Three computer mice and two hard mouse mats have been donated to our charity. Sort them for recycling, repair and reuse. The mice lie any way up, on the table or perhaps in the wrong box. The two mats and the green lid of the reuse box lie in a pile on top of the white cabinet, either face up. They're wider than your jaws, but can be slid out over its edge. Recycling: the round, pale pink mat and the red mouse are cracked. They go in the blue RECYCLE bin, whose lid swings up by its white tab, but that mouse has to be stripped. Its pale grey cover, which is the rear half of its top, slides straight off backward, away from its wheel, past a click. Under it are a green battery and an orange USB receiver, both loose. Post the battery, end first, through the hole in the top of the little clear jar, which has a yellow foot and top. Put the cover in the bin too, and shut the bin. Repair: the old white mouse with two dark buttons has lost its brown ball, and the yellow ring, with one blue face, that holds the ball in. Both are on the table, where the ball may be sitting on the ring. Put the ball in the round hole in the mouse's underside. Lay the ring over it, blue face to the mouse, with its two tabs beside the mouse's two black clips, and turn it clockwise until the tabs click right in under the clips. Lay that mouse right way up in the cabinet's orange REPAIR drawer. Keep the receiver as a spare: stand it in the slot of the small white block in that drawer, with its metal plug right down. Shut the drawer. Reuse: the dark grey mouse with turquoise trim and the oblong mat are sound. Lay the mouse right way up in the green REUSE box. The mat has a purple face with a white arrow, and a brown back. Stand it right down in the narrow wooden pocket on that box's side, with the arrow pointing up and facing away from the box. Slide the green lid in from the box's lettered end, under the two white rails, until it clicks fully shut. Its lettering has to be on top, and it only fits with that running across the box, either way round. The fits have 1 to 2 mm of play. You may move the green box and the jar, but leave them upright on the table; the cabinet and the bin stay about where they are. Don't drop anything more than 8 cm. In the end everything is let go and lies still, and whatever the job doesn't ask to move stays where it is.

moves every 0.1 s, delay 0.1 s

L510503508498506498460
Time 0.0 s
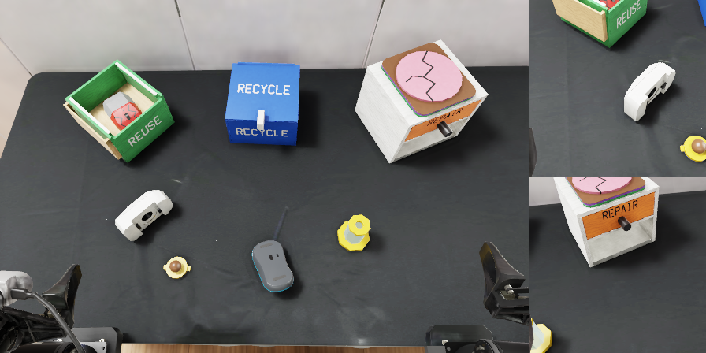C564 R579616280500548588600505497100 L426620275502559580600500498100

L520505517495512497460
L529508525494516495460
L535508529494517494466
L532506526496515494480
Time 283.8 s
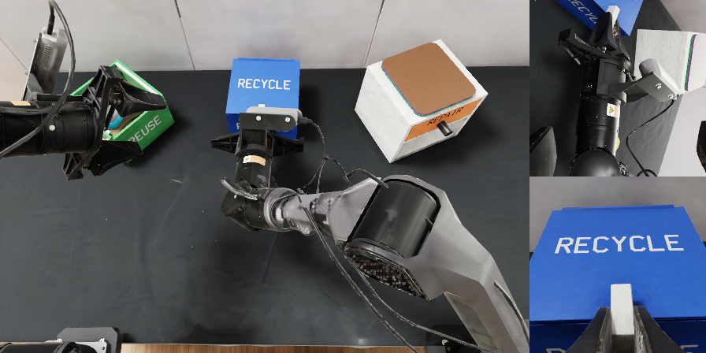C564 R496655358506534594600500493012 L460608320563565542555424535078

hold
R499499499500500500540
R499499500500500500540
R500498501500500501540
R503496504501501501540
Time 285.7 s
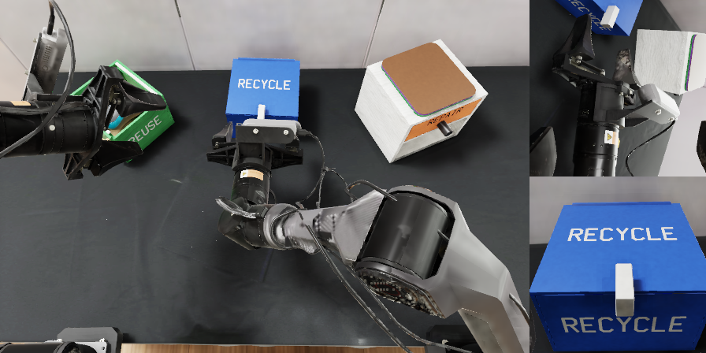C564 R497650348504536593600499496098 L460608320563565542555424535078

R520490486487482496500
R522493494487478495500
R527494501489477493500
R528494502491476492500
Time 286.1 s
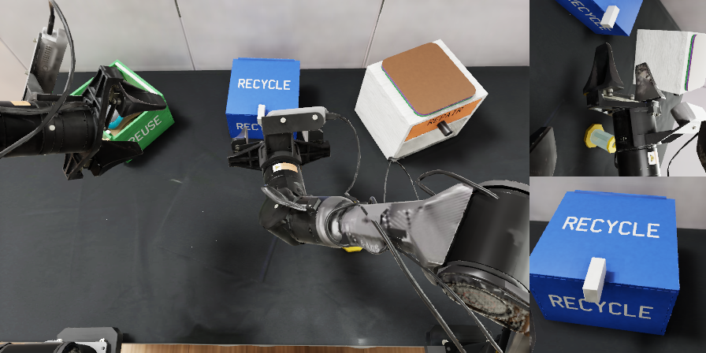C564 R504645345490547588599498512098 L460608320563565542555424535078

R529494501493475490500
R529494500494475488500
R530494499495475487500
R531495498496475485500
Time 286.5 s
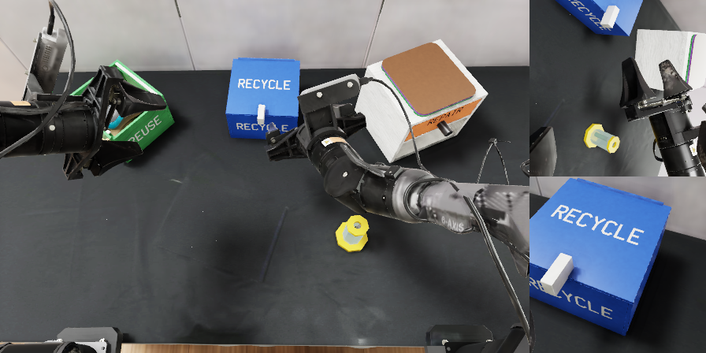C564 R515641348474554580593492536098 L460608320563565542555424535078

R532496496497476484500
R532497495498477482500
R532497494498479482500
R532497494498480481500
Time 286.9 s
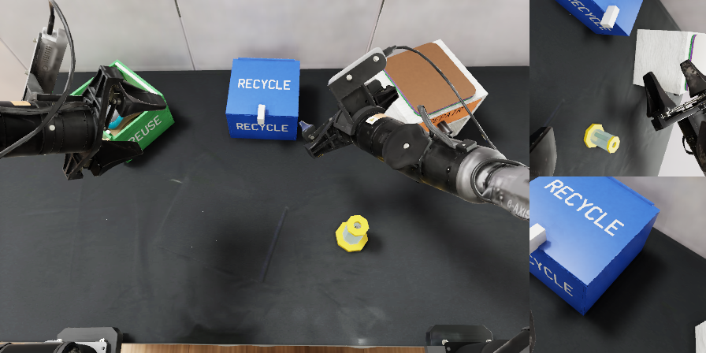C564 R528638349465562570577477559098 L460608320563565542555424535078

R531496495498481481500
R531494496499481480500
R531494496498482479500
R532494496497483479500
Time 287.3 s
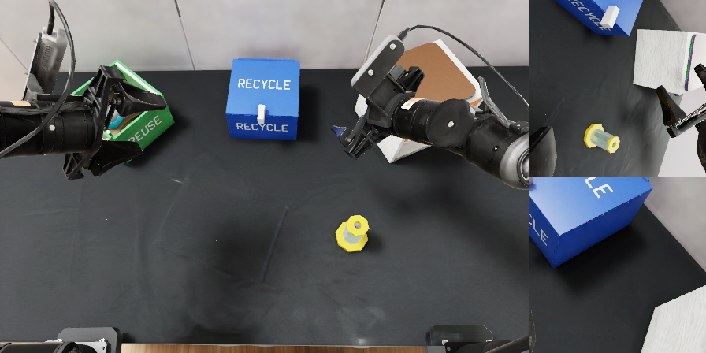C564 R537636349465569564561465571098 L460608320563565542555424535078

R534495496497484479500
R535495496496485478500
R535496496495486478500
R536497496494487478500
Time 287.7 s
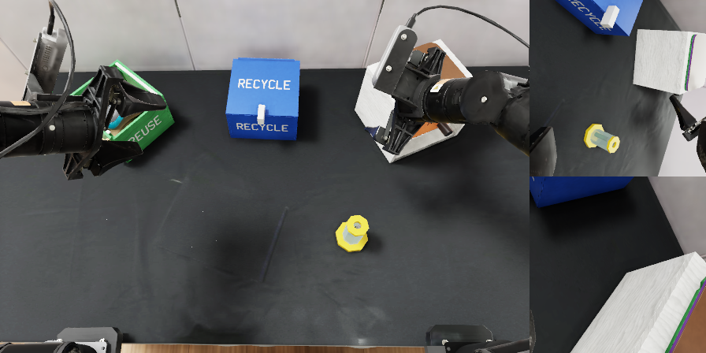C564 R549634350472577557539455581098 L460608320563565542555424535078

R537499496492488478500
R536502497491489478500
R533506498490490480500
R527508498491492484500
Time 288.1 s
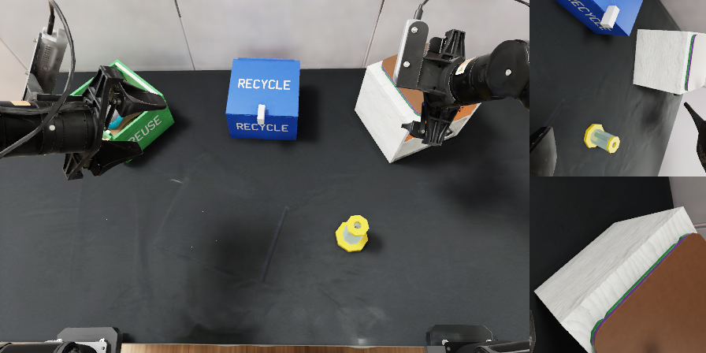C564 R560631350484585550518453586098 L460608320563565542555424535078

R521510499492494488500
R516511500493495491500
R513512501494496493500
R511511501494497494500
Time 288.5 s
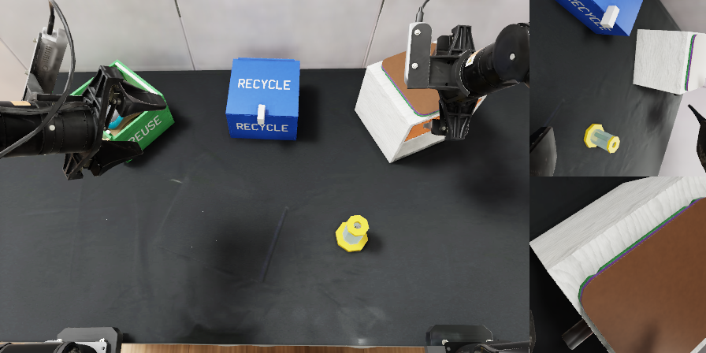C564 R567633351493589544507456590098 L460608320563565542555424535078

R509510501495497494500
R508509500495498495500
R508509500495498495500
R508509500495498495500
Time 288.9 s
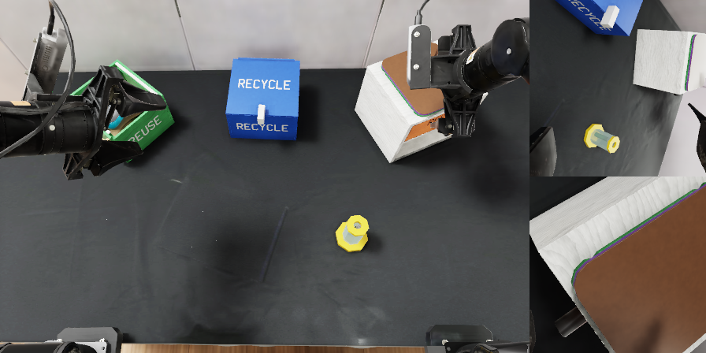C564 R570635353497591542502458591098 L460608320563565542555424535078

R506508499496498496500
R504507498496498498500
R502506497497499499500
R501505497497499499500
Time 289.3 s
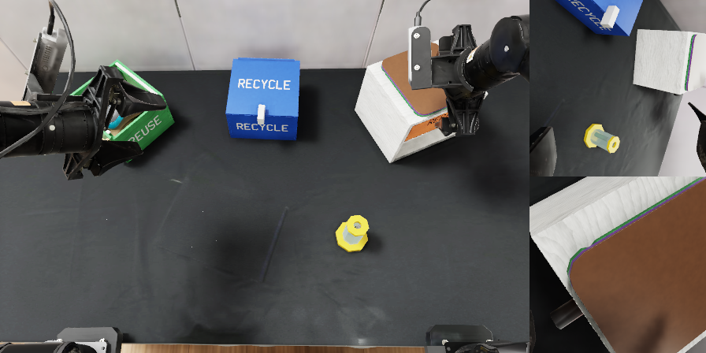C564 R572636353499592540500460592098 L460608320563565542555424535078

R500505496497499499500
R500505496497499499500
R500505497
R500503498
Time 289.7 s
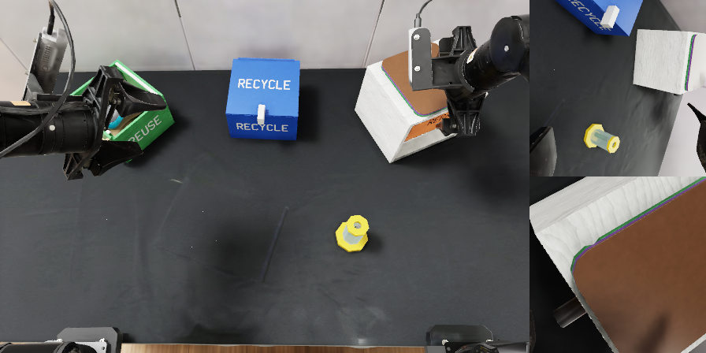C564 R572636353500592539499461592098 L460608320563565542555424535078

hold
hold
hold
hold
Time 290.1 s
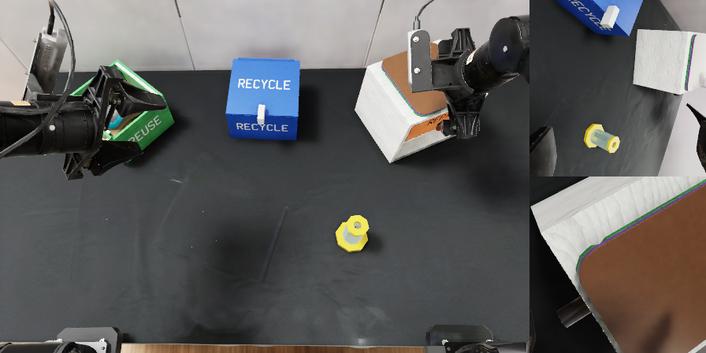C564 R572637352500593538499462593098 L460608320563565542555424535078

R500508507
R499514512
R499517515
R499510513
R500507511503500501500
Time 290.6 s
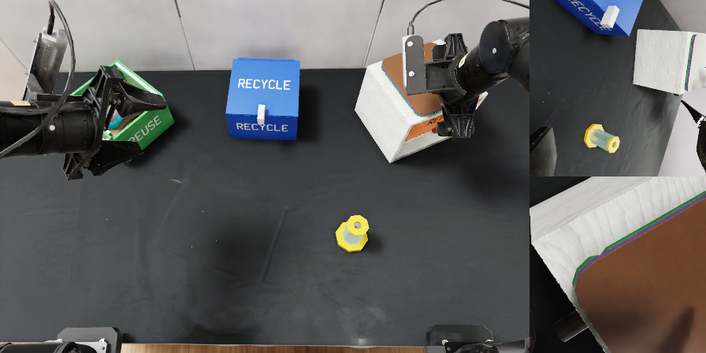C564 R572642354500594535498465594098 L460608320563565542555424535078

R500506510503500501500
R500507509503500501500
R500506507
R500506505
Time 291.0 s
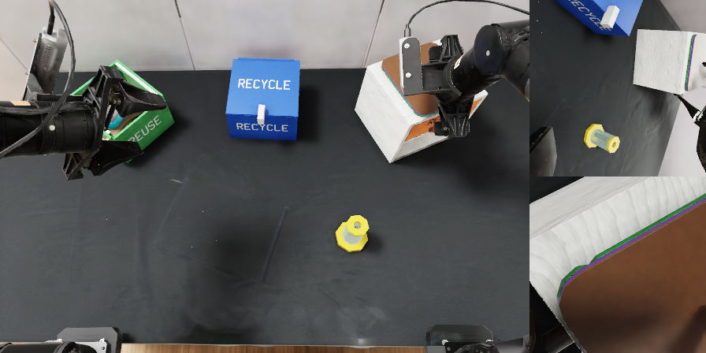C564 R572644357500593536498464593098 L460608320563565542555424535078

R500508503
R500510502
R500511501
R500508501
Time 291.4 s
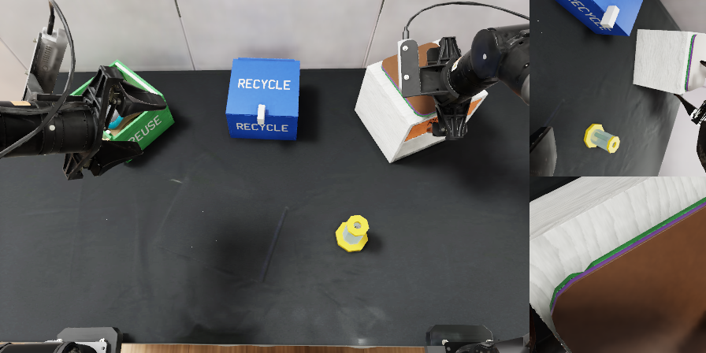C564 R572646357500593537497463593098 L460608320563565542555424535078

R500506500
R500506499
R500506499
R500505498
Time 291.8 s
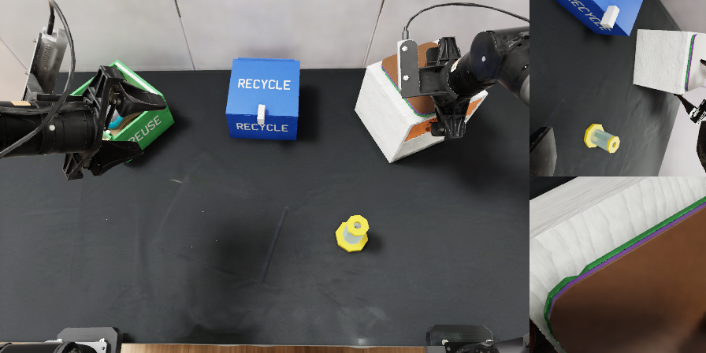C564 R572646358500592539497461592098 L460608320563565542555424535078

R500505498
R500505497
R500504497
R500504497
